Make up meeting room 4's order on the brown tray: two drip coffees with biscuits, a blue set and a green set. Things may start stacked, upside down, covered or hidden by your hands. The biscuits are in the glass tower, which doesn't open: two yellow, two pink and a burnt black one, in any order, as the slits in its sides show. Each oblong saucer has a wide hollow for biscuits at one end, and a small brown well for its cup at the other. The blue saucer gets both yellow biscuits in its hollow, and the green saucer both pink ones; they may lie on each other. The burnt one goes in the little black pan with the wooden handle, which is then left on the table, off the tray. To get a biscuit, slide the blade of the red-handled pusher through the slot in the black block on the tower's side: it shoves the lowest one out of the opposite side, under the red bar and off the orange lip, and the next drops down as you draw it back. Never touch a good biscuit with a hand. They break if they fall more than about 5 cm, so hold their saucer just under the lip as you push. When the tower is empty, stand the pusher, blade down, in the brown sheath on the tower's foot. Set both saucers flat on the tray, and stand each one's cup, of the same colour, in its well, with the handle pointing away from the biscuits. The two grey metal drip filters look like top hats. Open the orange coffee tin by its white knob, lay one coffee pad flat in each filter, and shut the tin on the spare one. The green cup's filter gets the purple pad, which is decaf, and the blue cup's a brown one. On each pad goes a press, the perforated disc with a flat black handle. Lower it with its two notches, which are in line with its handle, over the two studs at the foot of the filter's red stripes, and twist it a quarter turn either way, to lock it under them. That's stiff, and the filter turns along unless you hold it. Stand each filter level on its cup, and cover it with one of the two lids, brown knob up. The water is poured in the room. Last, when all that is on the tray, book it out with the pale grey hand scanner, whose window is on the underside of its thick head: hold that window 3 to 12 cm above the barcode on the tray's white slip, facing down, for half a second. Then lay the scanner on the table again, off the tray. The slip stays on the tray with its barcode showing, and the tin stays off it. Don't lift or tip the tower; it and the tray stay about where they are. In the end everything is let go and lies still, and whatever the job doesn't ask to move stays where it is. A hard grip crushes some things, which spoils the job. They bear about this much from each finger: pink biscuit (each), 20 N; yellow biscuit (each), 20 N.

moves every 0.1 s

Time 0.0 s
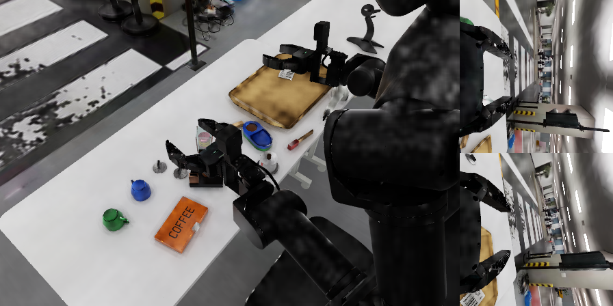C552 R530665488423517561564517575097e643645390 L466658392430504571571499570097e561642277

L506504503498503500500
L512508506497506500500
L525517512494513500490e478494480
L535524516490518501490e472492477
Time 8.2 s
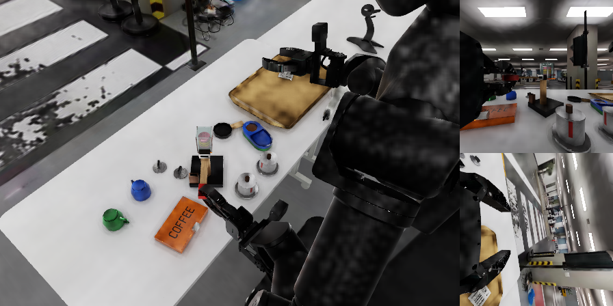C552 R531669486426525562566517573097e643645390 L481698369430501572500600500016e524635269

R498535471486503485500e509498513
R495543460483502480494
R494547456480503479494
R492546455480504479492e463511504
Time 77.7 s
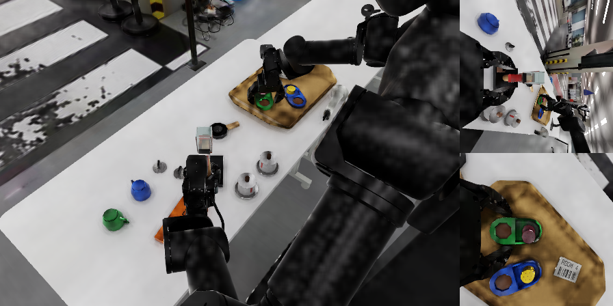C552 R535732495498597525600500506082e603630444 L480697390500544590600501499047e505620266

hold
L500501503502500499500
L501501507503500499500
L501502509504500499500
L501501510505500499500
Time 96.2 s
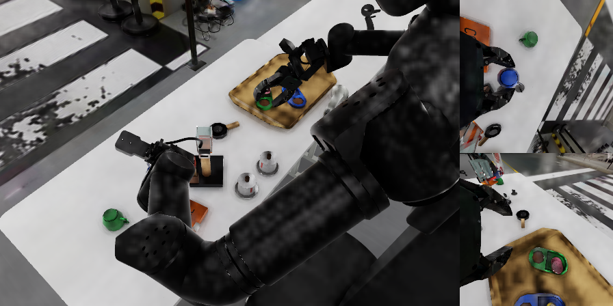C552 R529705463438578492574561529082e642627445 L445701387464582544537469588060e487612284

R500466441488482529500e530493492 L545457501519512495490
R500466441488482530500e520498490 L545457501519511496490e511479457
R498466442488483530500 L546460500518511496490e512479462
R498466443488482529500 L547461500519511496490
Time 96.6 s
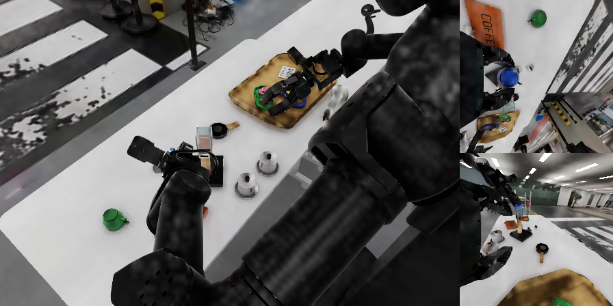C552 R527689439417540462529591530082e649626442 L464685388479568570548444568060e491603267

R497466441487482529495 L546462499519511496490
R495466441487482530495 L548464498518511496490
R494465440487482530500 L549465498518511496490
R493464441488483530500 L550467498518511496490
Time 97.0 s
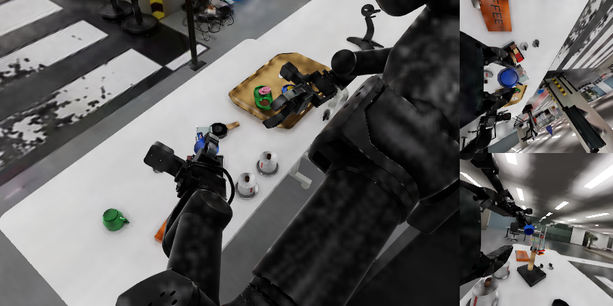C552 R525673415423493437480597514079e641632438 L484670387496546588553426542060e494594258

R493467448489485527500 L549467498518511495490
R494472454490486524500 L548466498517511495490
R495481468494490517500 L541470498515510497490
R496488478496494511500 L536473498514508497490
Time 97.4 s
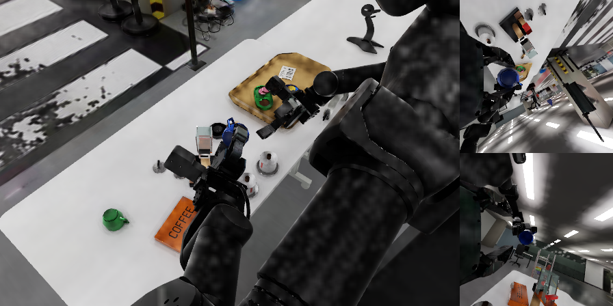C552 R524663398441464428451587496079e630639433 L503657387512524596552416514060e496590255

R499495491498497505500 L524481499510505498490
R499499497 L515487500506504499490
L506492501503502500490
L501496501
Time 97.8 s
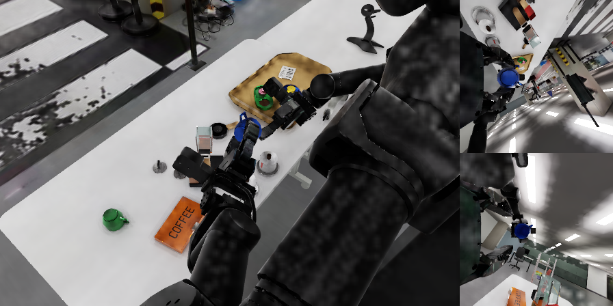C552 R523662397444461427448585495079e628639433 L509653386517516597551414505060e496590255

L499498501
L498498501
L498498501
L499498501
L499498501
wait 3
R496497498
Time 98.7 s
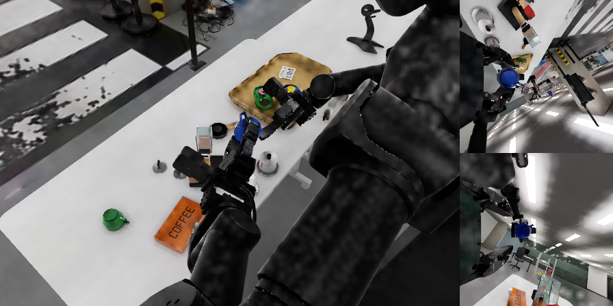C552 R523662397444462427449586495079e627639433 L509653386517516597551414505060e496590255

R492495496500501500500
R484489492
R479485489501502501500
R478483486
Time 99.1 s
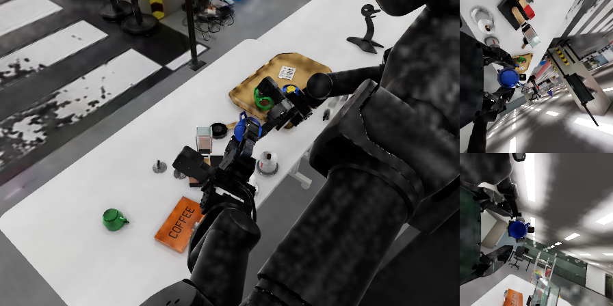C552 R517658393442463427449586496079e626640431 L509652386517516597551414505060e496590255

R480484485
R484488485
R488490486
R493493490
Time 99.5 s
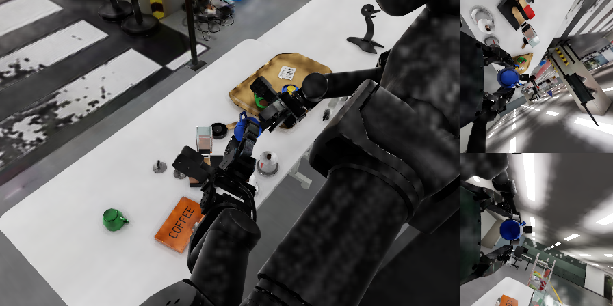C552 R511654387442462428448585497079e623642429 L509652386517516597551414505060e496590255

R495495493
R497498497500500501460
R498498498500500501460
R499499500500500500460
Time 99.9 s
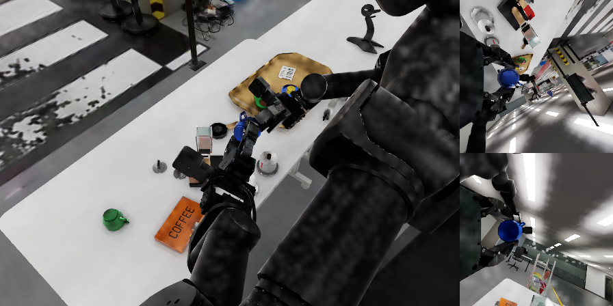C552 R510653386443462427447585496059e622642429 L509652386517516597551414505060e496590255

R499499500500500500460
R499499500500501500460
R499500500500501500460
hold
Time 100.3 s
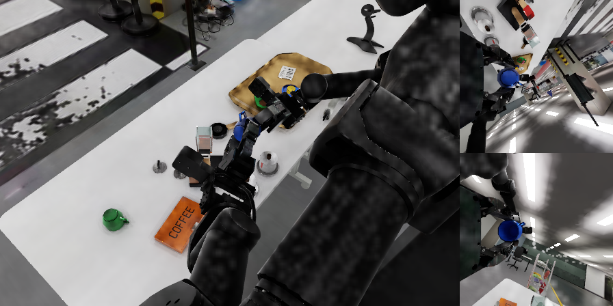C552 R510653386443462428447585497060e622642429 L508652386517516597551414505060e496590255

hold
hold
L501500500500500500516
L501500499500500500516
L501500500500500500514
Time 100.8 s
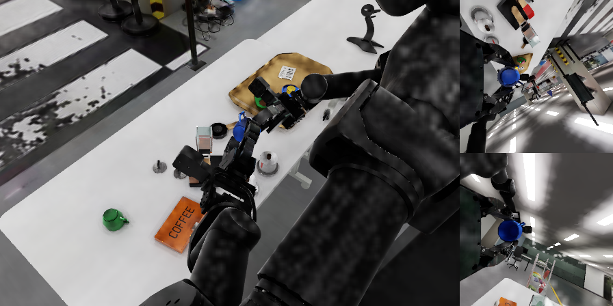C552 R510653386442462428448585497060e622642429 L509652386517516597551414505070e496590255

L499501499500500500507
L498500495
L498500491
L496499481
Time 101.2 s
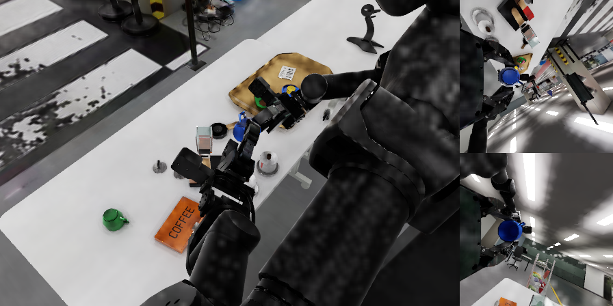C552 R510653386442462428448585497060e622642429 L508651384517515597552414504074e496587254

L496497474
L495498471
L496497472
L497499478
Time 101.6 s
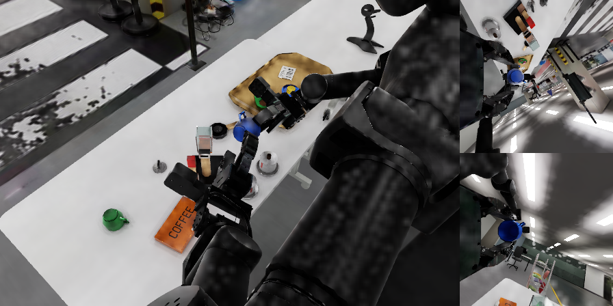C552 R510653386442462428447585497060e622642429 L506650373517515597552414504074e498578251

L498500485
L500500493
L500500498
hold
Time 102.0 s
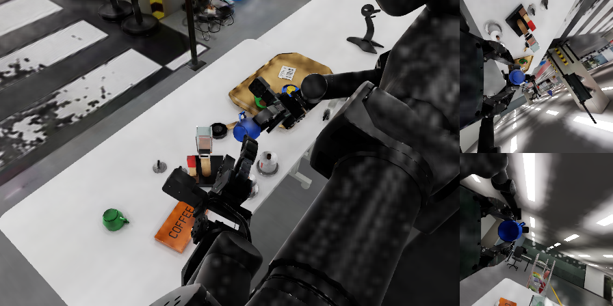C552 R510653386442462428447585497060e622642429 L506650371517516597551414505074e498575251

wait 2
R503503505503498500490 L494505499498498500500
R506506510506497501490 L488509498496496501500
R511512522512494502490 L475518497492493504500
R516517529517492502490 L464525497488490506500
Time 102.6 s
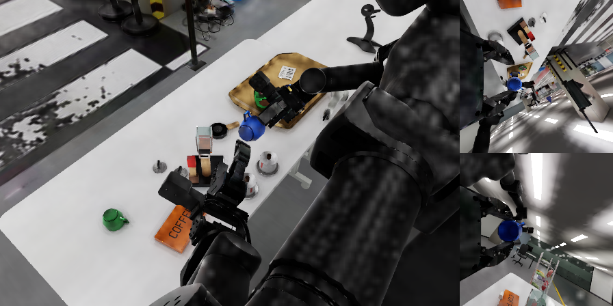C552 R514657391448469420446584503060e621639435 L499656370509525596553417517074e498576251

R520522541523490503490 L453530497485487508500
R524526545526488503490 L447533497484485508500
R524526549527488503490 L444535497484485509500
R524526549527487504490 L444535497484485509500
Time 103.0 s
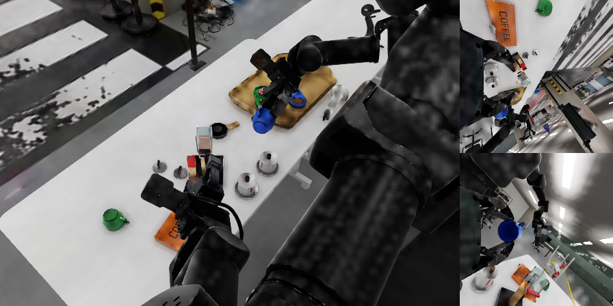C552 R525668409465499406439576522060e619629447 L478671367485548586554431548074e497580252

R524526549527487504490 L444535498483485509500
R524526549526488504490 L444534498483485509500
R525526549526488504490 L443533499484485509500
R526527548527488503490 L443534498484485509500
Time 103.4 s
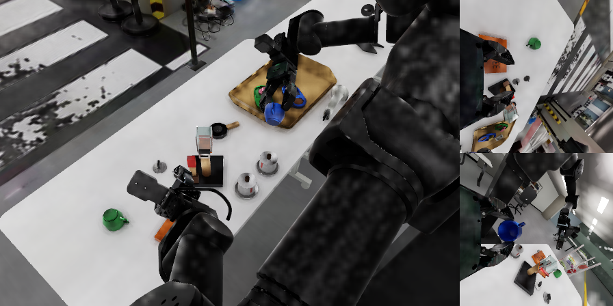C552 R536679428481534408429561537060e618621455 L456687365461565565548454575074e495593257

R525526548527487503490 L443534498483485509500
R526525549526487504490 L442534497483484509500
R525525549526488504490 L442533498484484509500
R527526549526488504490 L443534497484484509500
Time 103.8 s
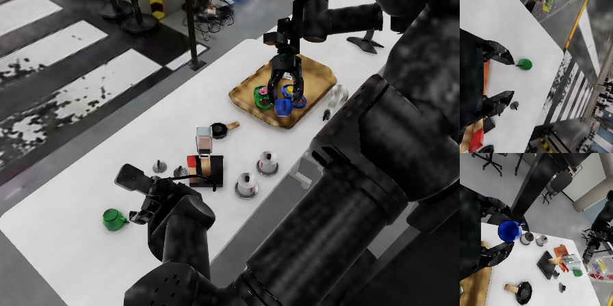C552 R546691448494566425419541542060e621614460 L434702363441572536533481593074e493610270

R526525548526487504490 L449530497485486508500e500539544
R526526548526487503490 L456527497487488506500e502533543
R526525547526487504490 L467518497491491504500
R526525547525487504490 L476510498494494503500
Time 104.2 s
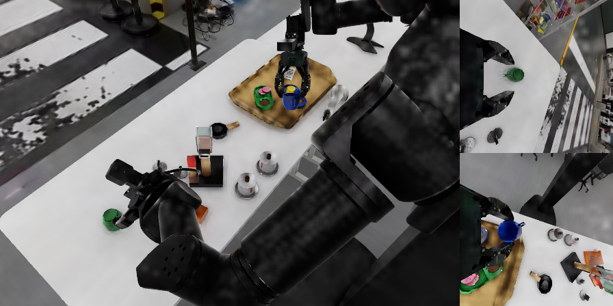C552 R557702469501590455409520538060e626610462 L419712362432572515520498598074e493621285

R527525547525487503490 L487504498497497502500
R527526546525487503490 L496501500
R525522538522489503490
R523520532519491502490
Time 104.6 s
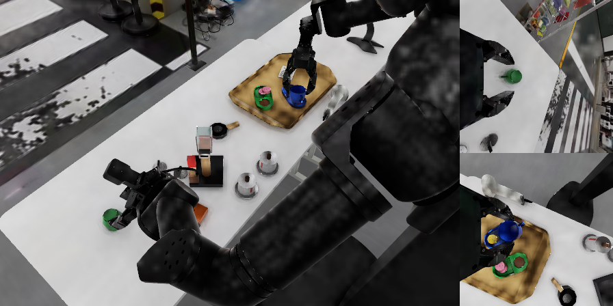C552 R566711487501599489403504526060e633606463 L417713361431571512518500598074e493622287

R516514522513493501490
R512510514508496501490
R505505507504498501490
R503502501
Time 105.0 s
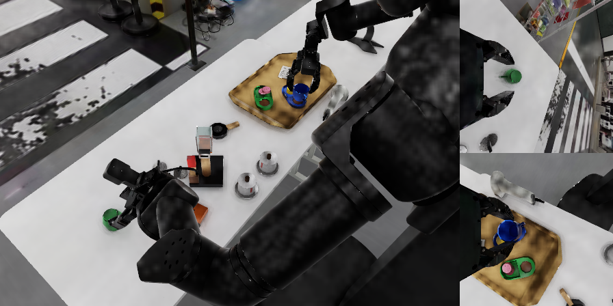C552 R570715492500600500402500521060e636606462 L417713361431571512518500598074e493622287

hold
hold
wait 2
R501501502497500501490 L497501500500504498500
R501500503494500501490 L496502500499507497500
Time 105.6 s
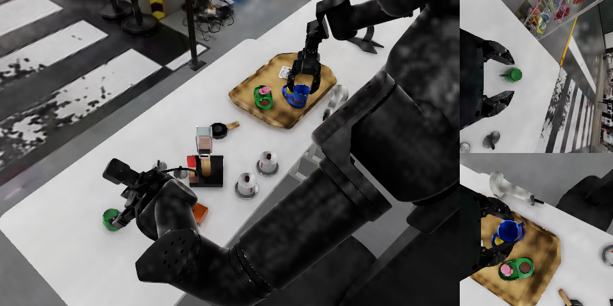C552 R571715492500600497402501520060e635606462 L417713362433573515522500598074e492621287

R499499507490500502490 L489503497496514494500
R497498508486500503490 L487507500495521490500
R499498510489501503490 L480506497494522489500
R499499510492501502490 L480507497494522490500
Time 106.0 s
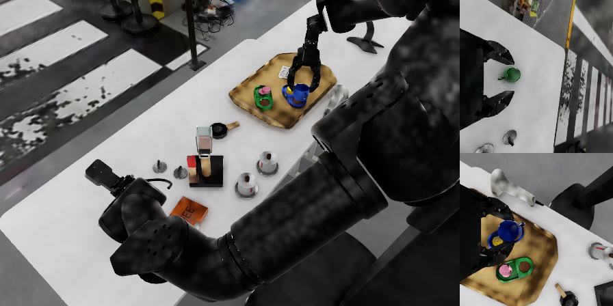C552 R571715494497598480402501519060e627608463 L413717363451583528551501586074e487615290

R498502505496500501490 L484510498496516493500
R497504503 L489513498497510495500
R499508501 L496516498498505497500
R499511500 L497515498
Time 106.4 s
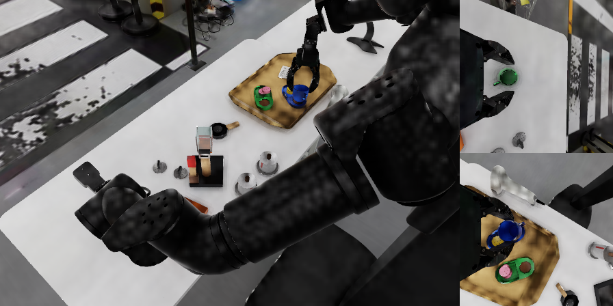C552 R571718495496598478402501519060e622610462 L410722363460586531562500579074e484614298

R499509500 L500512498
R498506500 L501509499
R498503503 L501506498500500500460
R500503504 L502504498500500499460
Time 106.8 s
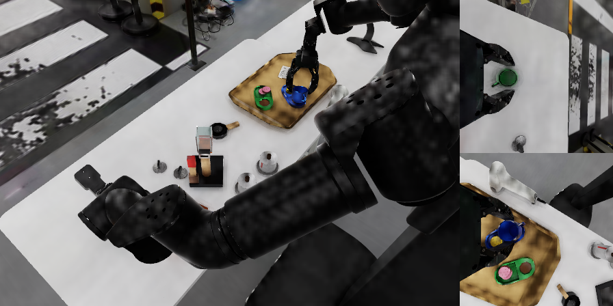C552 R570719496496597478402500519060e619611462 L409725363460586531562500579064e485615300

R501503505502500500490 L502503498500500499460
R502504506 L502502498499500500460
R503504502507500498490 L502502498499500500460
R503505500512501496490 L503502499500500499460
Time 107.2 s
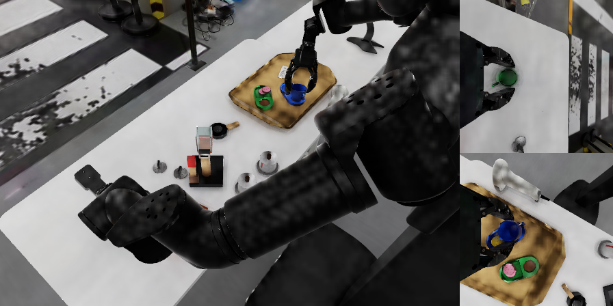C552 R569719498497599486402500521060e622610462 L409725363460586531562500579060e485616300

R503505491513499497490 L502502499
R502505487513498497490 L502502499
R503505489507499498524 L502502499
R503504490501499499524 L502502499
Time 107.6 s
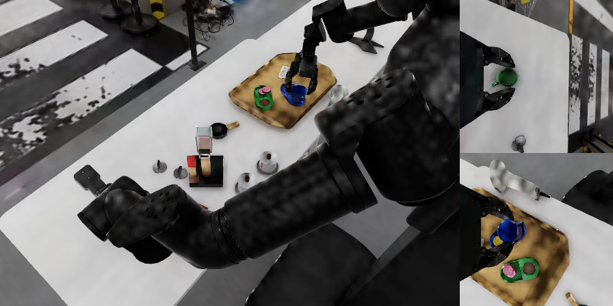C552 R570720496500600500402500520066e632609462 L409725363460586532562500579060e485615300

R503503495499500499521 L502502499
R501500499500500500511 L502502499
L501502499
L501502499
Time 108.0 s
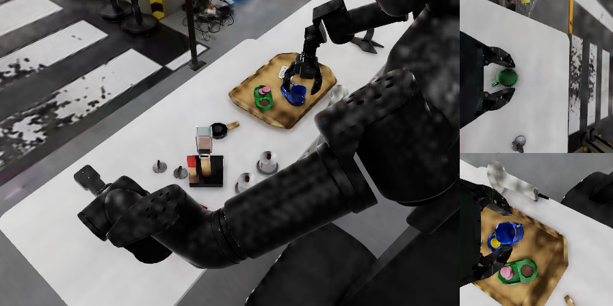C552 R570721495500600500402500520083e632609462 L409725363460586531561500579060e485616301

L501502499
L501501499
L501501499
L502501499
L502501499
L501501499
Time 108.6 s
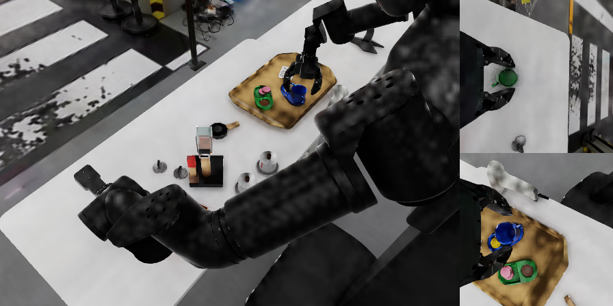C552 R570721495500600500402500520083e633609462 L409725363460586531561500579060e485615300

L501501499
L501501499
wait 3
R500499500 L501500499
R500497500 L501498499
R500494500 L501494499
R500492500 L499490500
R496489495496503499500 L500483503502500501490
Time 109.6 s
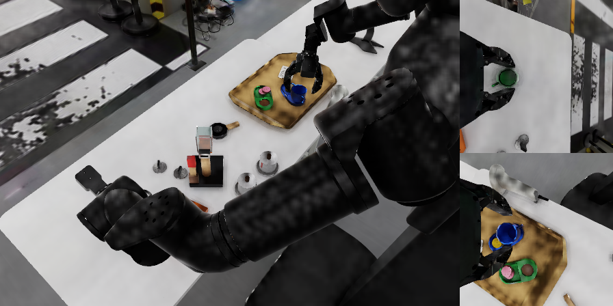C552 R571719495501600499402501520083e633608462 L411724361462587530562500579060e485614297

R493486489493505497500 L502478506504500502490
R484483478486510495500 L513472510510500502490
R479482466479515494500 L524469514514500501490
R471481457473520492500 L537467515517500501490
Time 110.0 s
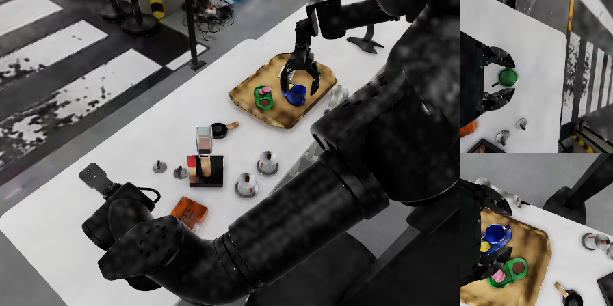C552 R566712482508596473408517535083e626610462 L419714364460582542561490578060e486611284

R470481451469524490500 L546465520521500502490
R466480447467525489500 L553468520522500501490
R469480447467525489500 L556471519522500500490
R467480447467525489500 L556473519522500500490
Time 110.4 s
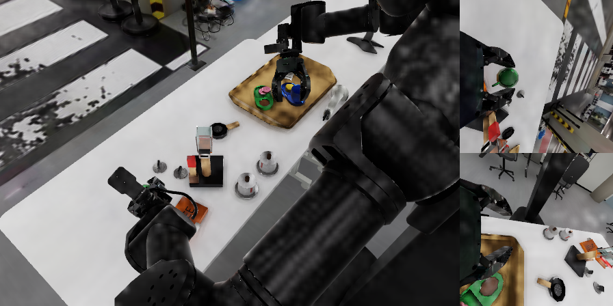C552 R554704460503570429429552548083e611617457 L440702372459565564561467572060e493608268

R469481447466525488500 L556475517521499501490
R469481445466525488496 L558478517521499501490e522514485
R470481445466526489500 L560480517522500500490e525520489
R472482445465525489500 L558480517522499499490
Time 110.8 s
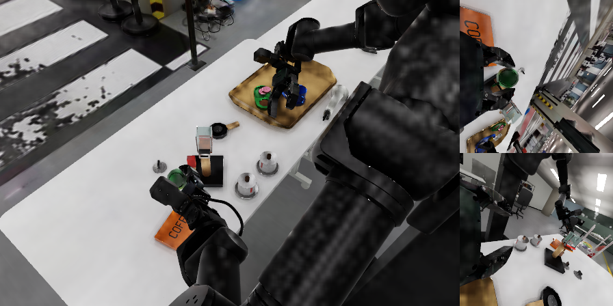C552 R541695437480529407457583535081e603624450 L463694379458542581562448559060e502614263

R473482445465524488500 L556481517522499500490
R471482444465524488500 L557482517522499500490
R472481444465524489500 L556484515521499500490
R477483450469521491500 L554483514521499500490
